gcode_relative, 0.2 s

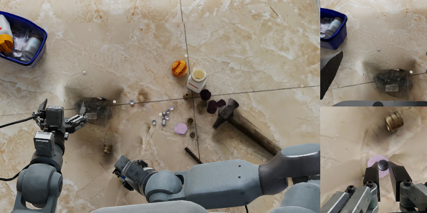R 244 81 66, 32 39 -87, 77 -64 0, 14. L 431 216 246, 82 -12 -56, -16 -99 -3, 101. Camera 96 -18 1447, 24 -2 -97, -10 -99 0

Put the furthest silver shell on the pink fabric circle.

T1 G91 G1 X-2.2 Y5.3 Z-0.4 A0.1 B-0.3 C0.6 S11.7
